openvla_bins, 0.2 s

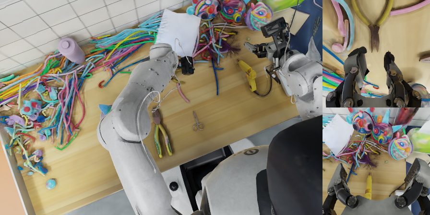R 342 -251 1022, -37 -68 63, 89 -45 3, 120. L 0 -123 1194, 0 10 99, 10 99 -10, 32. Camera 1218, 0 -10 -99

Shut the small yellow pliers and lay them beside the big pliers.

128 128 128 128 128 128 255 130 128 131 128 128 128 69
